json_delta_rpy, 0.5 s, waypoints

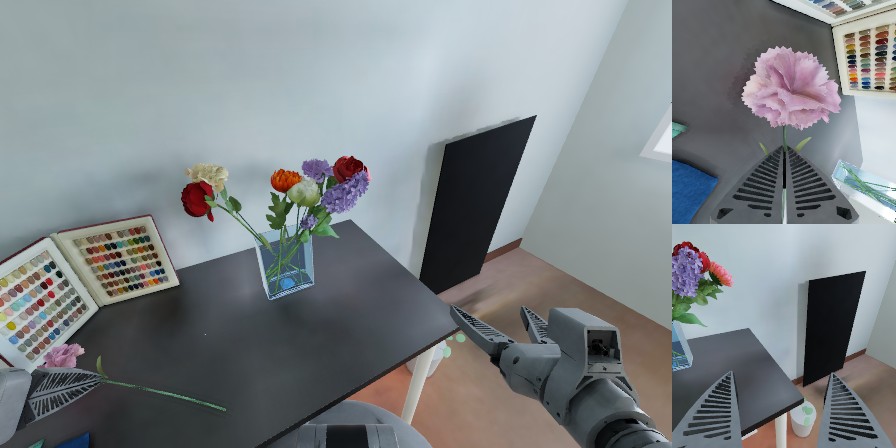R 215 -258 197, 93 0 -36, -1 -100 -2, 119. L 166 500 59, 66 -27 -70, 71 -11 70, 0. Base. Camera -117 23 602, 84 0 -54, 0 -100 0

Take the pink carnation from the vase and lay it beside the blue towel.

{"right": {"position": {"x": 0.2, "y": 0.0, "z": 0.0}}, "left": {"position": {"x": 0.4, "y": -1.1, "z": -20.5}}}
